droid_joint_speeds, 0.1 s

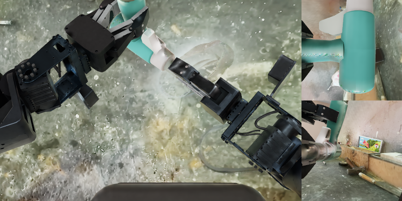R joints 18 -31 18 -136 -110 16 -24, 352 -13 173, 64 75 -17, -4 -20 -98, 26. L joints -121 50 -159 -134 -91 40 -27, 442 69 245, 73 -66 -21, 63 75 -17, 42. Camera 151 -1 857, 21 6 -98, 2 -100 -6

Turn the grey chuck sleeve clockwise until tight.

[0.34, 0.76, -0.19, -0.01, -1.41, -0.51, -0.63, 0.79, 0.00, 0.00, 0.00, 0.00, 0.00, 0.00, 0.00, 1.00]
